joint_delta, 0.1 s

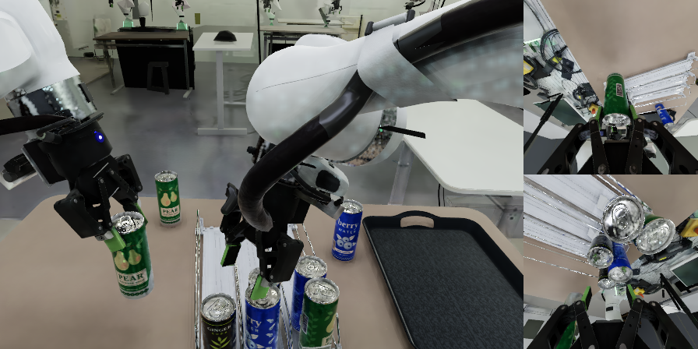R joints 24 -6 20 -124 27 118 85, 319 15 165, -23 29 -93, -79 -61 0, 70. L joints -21 -31 -1 -140 -23 112 -93, 342 179 224, -6 -37 -93, 99 -17 0, 53. Camera -85 -15 554, 88 1 -47, 2 -100 2

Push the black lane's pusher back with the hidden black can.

R505495508489510525534499 L500500500500500500500460
